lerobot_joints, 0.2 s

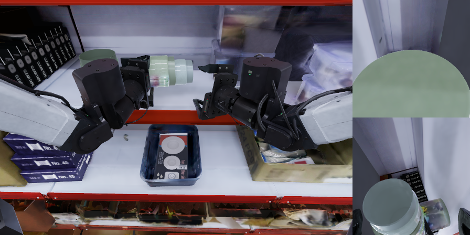R joints 40 83 34 42 9 103, 345 -51 100, 85 51 -13, -22 11 -97, 90. L joints -41 87 32 57 -27 -89, 367 93 122, 97 -24 3, -3 1 100, 80. Camera -73 6 332, 77 2 -64, 2 -100 0
{"right_j1.pos": 40.4, "right_j2.pos": 82.8, "right_j3.pos": 33.7, "right_j4.pos": 41.6, "right_j5.pos": 9.4, "right_j6.pos": 103.2, "right_grip.pos": 91, "left_j1.pos": -41.1, "left_j2.pos": 86.9, "left_j3.pos": 32.2, "left_j4.pos": 56.6, "left_j5.pos": -27.1, "left_j6.pos": -89.2, "left_grip.pos": 82}

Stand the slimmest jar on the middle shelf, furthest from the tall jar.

{"right_j1.pos": 44.3, "right_j2.pos": 78.8, "right_j3.pos": 32.7, "right_j4.pos": 38.7, "right_j5.pos": 16.3, "right_j6.pos": 97.1, "right_grip.pos": 93, "left_j1.pos": -41.1, "left_j2.pos": 89.0, "left_j3.pos": 30.3, "left_j4.pos": 58.2, "left_j5.pos": -26.5, "left_j6.pos": -91.9, "left_grip.pos": 41}
